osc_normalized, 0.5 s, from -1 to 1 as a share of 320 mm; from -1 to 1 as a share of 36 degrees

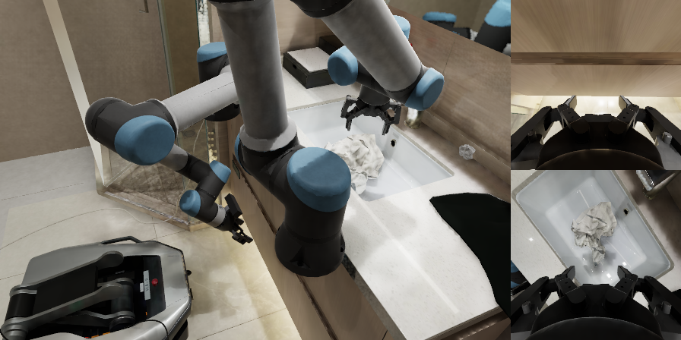R 294 -92 727, 8 11 -99, 81 -58 0, 85. L -2 77 248, 64 0 -77, 0 -100 0, 85. Camera -293 -744 1270, 29 71 -64, 93 -37 0

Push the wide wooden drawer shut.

[-0.009, 0.003, 0.053, 0.016, -0.006, 0.001, -1.00, 0.003, 0.000, 0.000, 0.000, 0.000, 0.000, -1.00]
